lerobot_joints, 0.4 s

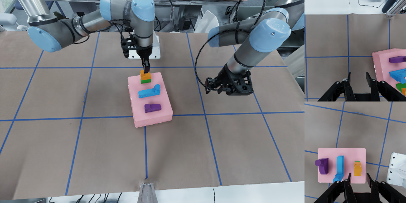R joints 30 -35 102 -116 111 147, 400 -2 231, 0 1 -100, -99 -17 0, 54. L joints -61 -125 -103 -70 -129 -39, 580 318 273, 0 -1 -100, -2 -100 1, 54. Camera 861 -12 789, -42 6 -91, 5 100 5
{"right_j1.pos": 30.4, "right_j2.pos": -35.3, "right_j3.pos": 102.1, "right_j4.pos": -116.4, "right_j5.pos": 110.6, "right_j6.pos": 147.5, "right_grip.pos": 62, "left_j1.pos": -60.6, "left_j2.pos": -125.2, "left_j3.pos": -103.1, "left_j4.pos": -69.9, "left_j5.pos": -128.8, "left_j6.pos": -38.7, "left_grip.pos": 61}

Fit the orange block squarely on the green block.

{"right_j1.pos": 31.8, "right_j2.pos": -32.8, "right_j3.pos": 104.1, "right_j4.pos": -121.0, "right_j5.pos": 111.3, "right_j6.pos": 146.6, "right_grip.pos": 62, "left_j1.pos": -60.6, "left_j2.pos": -125.2, "left_j3.pos": -103.1, "left_j4.pos": -69.9, "left_j5.pos": -128.8, "left_j6.pos": -38.7, "left_grip.pos": 62}
